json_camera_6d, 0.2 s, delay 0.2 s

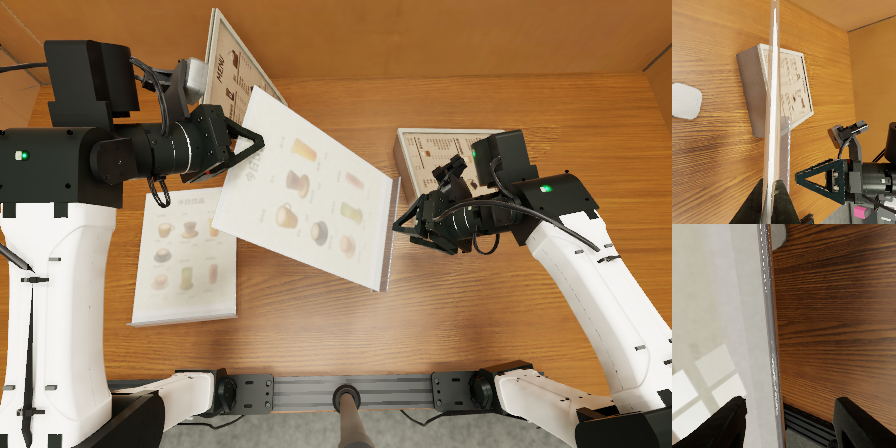R 121 13 619, -66 18 73, 73 40 56, 44. L -108 -109 489, 68 -22 70, 68 -16 -72, 3. Camera 793, 0 -34 -94
{"right": {"position": [0.121, 0.013, 0.619], "rotation": [0.187, -0.899, 0.395, 0.729, 0.397, 0.558], "gripper": 0.044}, "left": {"position": [-0.108, -0.109, 0.489], "rotation": [-0.272, -0.961, -0.039, 0.678, -0.163, -0.717], "gripper": 0.003}}

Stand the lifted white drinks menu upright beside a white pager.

{"right": {"position": [0.182, -0.065, 0.579], "rotation": [0.378, -0.902, 0.206, 0.622, 0.413, 0.665], "gripper": 0.045}, "left": {"position": [-0.118, -0.106, 0.497], "rotation": [-0.259, -0.961, -0.095, 0.762, -0.143, -0.632], "gripper": 0.000}}
